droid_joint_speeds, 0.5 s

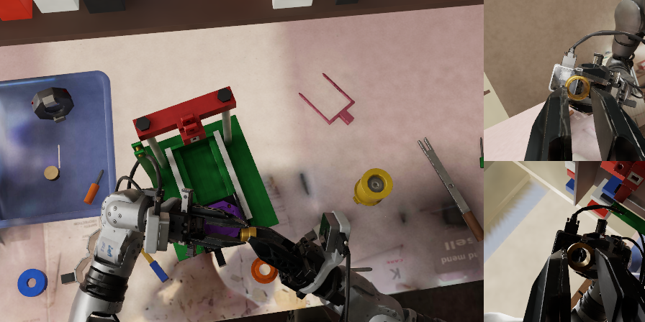R joints -9 -49 45 -42 94 -16 21, 203 -5 192, 49 76 43, 63 3 -77, 21. L joints -34 38 -19 -1 -54 -15 -79, 210 17 190, -31 -90 31, -90 18 -39, 17. Camera 107 22 899, 27 -3 -96, -9 -100 0

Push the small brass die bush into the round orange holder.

[0.01, 0.00, 0.00, 0.00, -0.01, -0.01, -0.01, 1.00, 0.00, 0.00, 0.00, 0.00, 0.00, 0.00, 0.00, 0.63]
